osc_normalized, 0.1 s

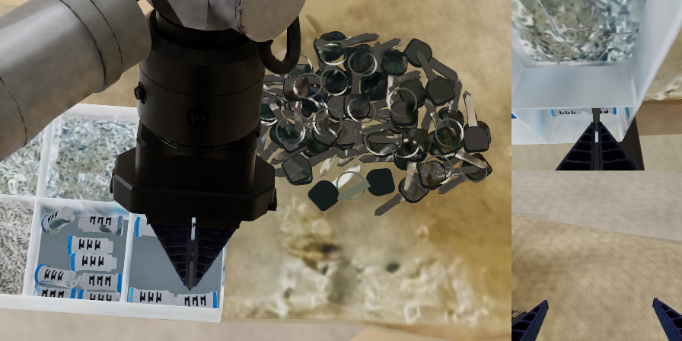R 542 -318 146, 80 21 -57, 26 -96 1, 103. L 292 17 45, -56 -1 -83, 1 -100 0, 6. Camera 151 7 854, 27 -4 -96, 5 -100 6

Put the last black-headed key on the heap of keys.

[0.000, 0.000, 0.000, 0.000, 0.000, 0.000, -1.00, -0.014, 0.011, 0.048, 0.017, -0.027, -0.003, 1.00]
